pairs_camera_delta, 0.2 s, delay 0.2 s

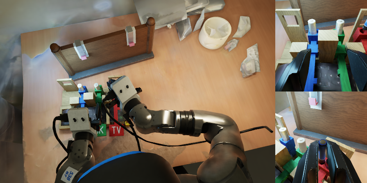R -81 -25 624, -61 -60 52, 78 -59 23, 10. L -149 46 625, -5 -72 69, 100 -6 1, 50. Camera 687, 0 -34 -94

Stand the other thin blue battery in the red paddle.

R: position x=+0 y=+1 z=+3 rotation rx=-0.5 ry=-0.3 rz=+0.1 grip=-10 | L: position x=+0 y=+0 z=+0 grip=+1
